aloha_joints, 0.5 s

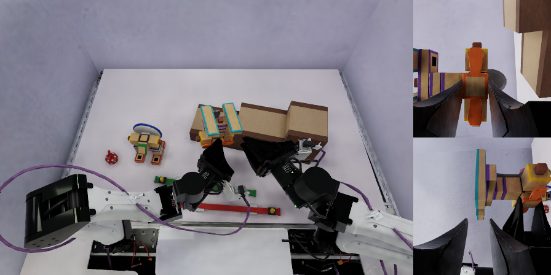R joints 62 42 22 22 32 95, 201 -62 280, 87 49 4, -1 11 -99, 27. L joints -72 78 25 47 -33 93, 234 10 198, 79 -60 -9, -1 13 -99, 31. Camera -110 32 836, 51 2 -86, 1 -100 -2
[-1.250, 1.357, 0.441, 0.818, -0.584, 1.619, 0.37, 1.077, 0.729, 0.389, 0.387, 0.555, 1.659, 0.33]

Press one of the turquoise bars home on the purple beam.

[-1.250, 1.357, 0.441, 0.818, -0.584, 1.619, 0.00, 0.992, 0.851, 0.395, 0.517, 0.437, 1.679, 0.79]
